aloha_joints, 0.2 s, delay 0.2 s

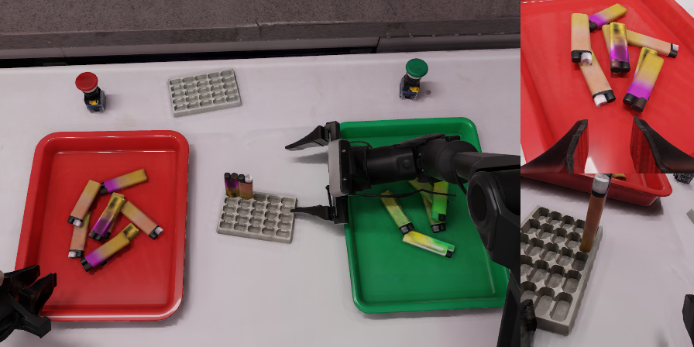R joints 3 129 -66 -97 -62 22, 386 -80 33, 12 88 -46, 97 0 24, 100. L joints 50 97 -16 96 -57 -30, 238 307 55, 66 -48 -59, -48 -86 17, 30. Camera -2 0 871, 43 -2 -90, -6 -100 0
[0.867, 1.698, -0.283, 1.680, -0.996, -0.530, 0.30, 0.049, 2.254, -1.157, -1.692, -1.076, 0.376, 1.00]

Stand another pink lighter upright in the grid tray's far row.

[0.869, 1.701, -0.283, 1.701, -1.083, -0.532, 0.30, 0.048, 2.255, -1.157, -1.712, -1.059, 0.389, 1.00]
